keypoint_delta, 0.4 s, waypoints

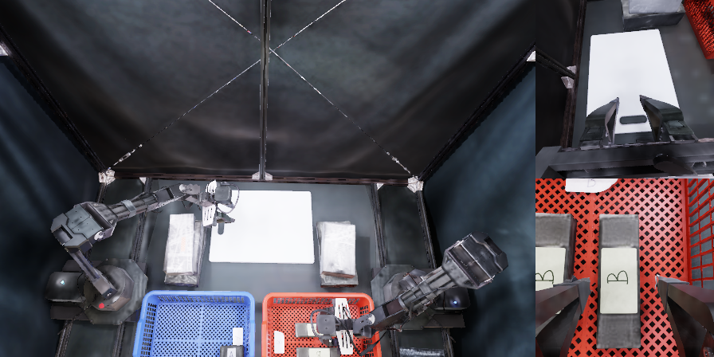R 195 1203 108, -52 85 1, -2 -3 100, 52. L -95 1163 465, 70 72 -3, -2 -2 -100, 38. Camera 1255, 2 89 46, 100 -3 0

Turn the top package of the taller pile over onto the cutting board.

R478421512498497490500502499 L447450503500499522500498480
